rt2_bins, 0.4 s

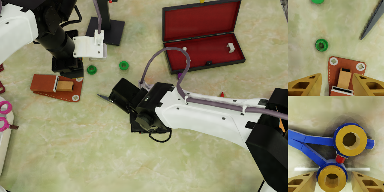R 237 -39 17, 23 -2 -97, 0 -100 2, 41. L 370 151 115, 12 -20 -97, -99 -9 -11, 36. Camera 2 3 707, 42 -4 -91, -2 -100 4

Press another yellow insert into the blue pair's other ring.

0 136 126 156 129 140 112 140 127 155 134 128 123 154 157
